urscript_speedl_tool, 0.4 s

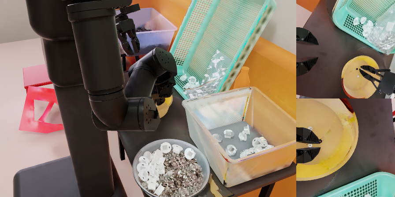R 30 665 903, -11 87 48, 97 0 22, 8. L -68 545 1131, 35 87 -35, -71 0 -70, 27. Camera 686, 0 58 81, 100 0 0

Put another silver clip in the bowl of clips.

speedl(in_tool([0.012, -0.030, -0.112, -0.01, 0.00, 0.00]), a=5) # right
rq_move(255) # right
speedl(in_tool([0.000, 0.000, 0.000, 0.00, 0.00, 0.00]), a=5) # left
rq_move(180) # left
